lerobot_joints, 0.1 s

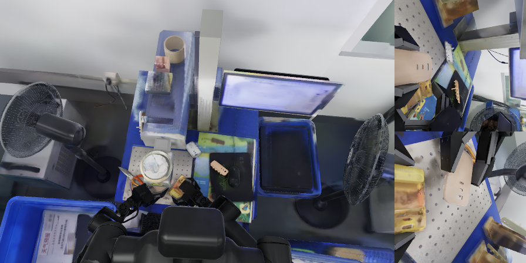R joints 6 -20 46 -110 0 38 10, 280 79 28, 41 65 -64, 84 -54 0, 95. L joints 38 35 -8 -112 12 -6 -21, 280 155 83, 66 -65 -38, -70 -71 0, 52. Camera 50 -12 1362, 36 2 -93, 9 -100 1
{"right_j1.pos": 6.1, "right_j2.pos": -19.6, "right_j3.pos": 46.2, "right_j4.pos": -110.3, "right_j5.pos": 0.4, "right_j6.pos": 37.5, "right_j7.pos": 10.2, "right_grip.pos": 89, "left_j1.pos": 37.9, "left_j2.pos": 35.0, "left_j3.pos": -8.1, "left_j4.pos": -111.7, "left_j5.pos": 11.7, "left_j6.pos": -6.3, "left_j7.pos": -20.7, "left_grip.pos": 49}

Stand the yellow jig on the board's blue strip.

{"right_j1.pos": 6.1, "right_j2.pos": -19.7, "right_j3.pos": 46.3, "right_j4.pos": -112.1, "right_j5.pos": 0.4, "right_j6.pos": 39.8, "right_j7.pos": 10.0, "right_grip.pos": 51, "left_j1.pos": 37.9, "left_j2.pos": 35.0, "left_j3.pos": -8.1, "left_j4.pos": -111.7, "left_j5.pos": 11.7, "left_j6.pos": -6.3, "left_j7.pos": -20.7, "left_grip.pos": 10}
